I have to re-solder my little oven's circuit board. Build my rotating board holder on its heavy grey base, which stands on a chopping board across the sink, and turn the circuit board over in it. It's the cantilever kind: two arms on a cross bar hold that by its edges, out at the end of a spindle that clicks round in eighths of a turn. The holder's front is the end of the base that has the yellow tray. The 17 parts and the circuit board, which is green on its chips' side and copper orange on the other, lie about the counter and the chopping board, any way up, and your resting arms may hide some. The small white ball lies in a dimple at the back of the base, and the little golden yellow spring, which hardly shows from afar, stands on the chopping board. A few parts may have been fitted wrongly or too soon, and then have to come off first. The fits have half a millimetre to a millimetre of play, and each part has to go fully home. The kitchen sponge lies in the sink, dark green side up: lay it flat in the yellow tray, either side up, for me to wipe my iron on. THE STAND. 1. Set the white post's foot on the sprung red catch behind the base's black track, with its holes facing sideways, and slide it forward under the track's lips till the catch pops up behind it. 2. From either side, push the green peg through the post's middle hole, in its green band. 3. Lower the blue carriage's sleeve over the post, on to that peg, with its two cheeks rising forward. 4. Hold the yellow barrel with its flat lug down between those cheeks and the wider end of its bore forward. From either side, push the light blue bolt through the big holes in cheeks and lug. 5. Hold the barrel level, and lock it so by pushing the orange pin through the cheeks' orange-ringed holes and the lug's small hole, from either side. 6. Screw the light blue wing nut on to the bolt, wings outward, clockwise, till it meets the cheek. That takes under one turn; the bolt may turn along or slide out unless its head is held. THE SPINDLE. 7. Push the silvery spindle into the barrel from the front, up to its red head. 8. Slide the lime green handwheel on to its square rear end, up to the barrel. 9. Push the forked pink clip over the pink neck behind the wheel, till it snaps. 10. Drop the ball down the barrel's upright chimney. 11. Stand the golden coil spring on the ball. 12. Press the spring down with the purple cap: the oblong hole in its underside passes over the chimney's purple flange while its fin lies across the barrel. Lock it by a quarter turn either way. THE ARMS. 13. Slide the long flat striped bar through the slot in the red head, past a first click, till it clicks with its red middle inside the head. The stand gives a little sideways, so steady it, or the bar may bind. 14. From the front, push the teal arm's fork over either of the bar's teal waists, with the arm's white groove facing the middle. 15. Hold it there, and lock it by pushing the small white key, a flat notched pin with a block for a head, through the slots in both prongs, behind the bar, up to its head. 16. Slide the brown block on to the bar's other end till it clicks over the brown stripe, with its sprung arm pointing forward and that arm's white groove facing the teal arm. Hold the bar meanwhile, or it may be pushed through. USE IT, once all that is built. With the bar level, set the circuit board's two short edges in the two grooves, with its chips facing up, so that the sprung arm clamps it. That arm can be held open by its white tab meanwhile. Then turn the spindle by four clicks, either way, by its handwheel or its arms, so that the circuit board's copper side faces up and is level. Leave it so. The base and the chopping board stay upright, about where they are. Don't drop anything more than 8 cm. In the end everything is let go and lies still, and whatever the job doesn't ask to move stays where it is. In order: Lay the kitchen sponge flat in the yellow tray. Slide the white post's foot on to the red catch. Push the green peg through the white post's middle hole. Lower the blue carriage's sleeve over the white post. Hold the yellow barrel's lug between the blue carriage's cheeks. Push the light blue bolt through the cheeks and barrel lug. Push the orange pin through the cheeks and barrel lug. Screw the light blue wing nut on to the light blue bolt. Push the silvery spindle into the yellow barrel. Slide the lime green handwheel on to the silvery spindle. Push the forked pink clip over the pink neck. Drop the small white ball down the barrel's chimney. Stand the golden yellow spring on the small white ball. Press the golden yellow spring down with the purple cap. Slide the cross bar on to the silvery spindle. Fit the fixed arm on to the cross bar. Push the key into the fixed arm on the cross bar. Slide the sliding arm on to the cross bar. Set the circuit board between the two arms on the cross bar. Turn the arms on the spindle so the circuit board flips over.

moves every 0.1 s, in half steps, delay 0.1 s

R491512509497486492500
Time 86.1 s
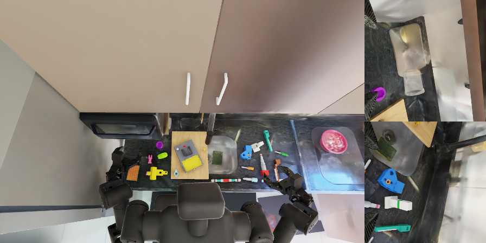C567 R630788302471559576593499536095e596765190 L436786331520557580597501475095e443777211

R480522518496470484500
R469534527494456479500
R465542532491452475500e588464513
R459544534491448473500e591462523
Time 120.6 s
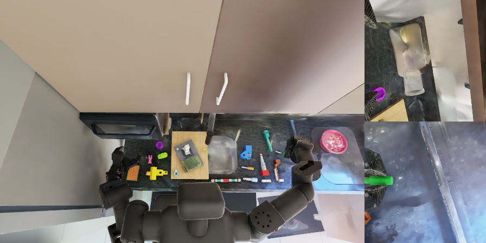C567 R684834330514599496468500405014e639722269 L436786331520557580597501475095e443777211

R422450504527496525490
R390462507538496534490
R372470503540500534490
R373474499539504528490
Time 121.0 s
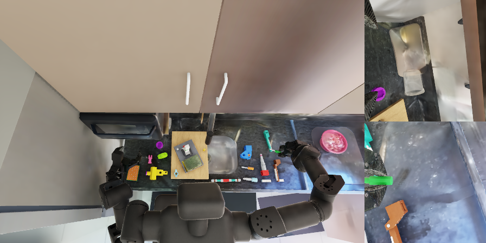C567 R664826332493598519468516407014e647714252 L436786331520557580597501475095e443777211

R367478501540504522490
R367482501540506516490
R367488499535506511490
R367492499535506507490
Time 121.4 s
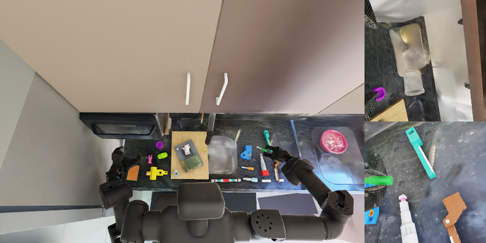C567 R637822335484586548462539416014e650711239 L436786331520557580597501475095e443777211

R367494501532506501490
R369498499530504497490
R362496504531500491490
R360500504531498487490
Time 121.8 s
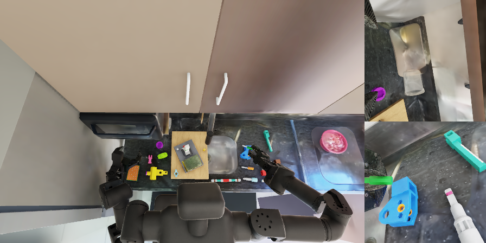C567 R614819338491571570460562432014e649713242 L436786331520557580597501475095e443777211

R350502507529492485490
R348504507528490483490e462580600
R346502509528484481490e445598596
R345510499524482481490
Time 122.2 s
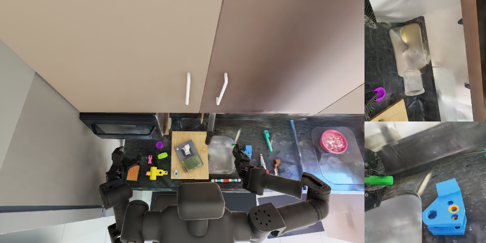C567 R588816343497553585473581448014e642725259 L436786331520557580597501475095e443777211

R347508501524476479490
R346498511526472479490
R353496513528466479490
R355494513526462481490
